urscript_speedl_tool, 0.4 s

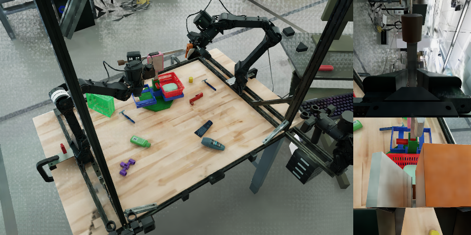R 61 801 1146, -67 70 -24, -38 -5 92, 26. L -194 748 1036, -12 0 99, 0 -100 0, 14. Camera 1036, 0 74 67, 100 0 0

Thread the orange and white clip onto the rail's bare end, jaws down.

speedl(in_tool([-0.006, 0.000, -0.014, 0.00, -0.18, -0.02]), a=5) # right
rq_move(253) # right
speedl(in_tool([0.000, 0.000, 0.000, 0.00, 0.00, 0.00]), a=5) # left
rq_move(255) # left
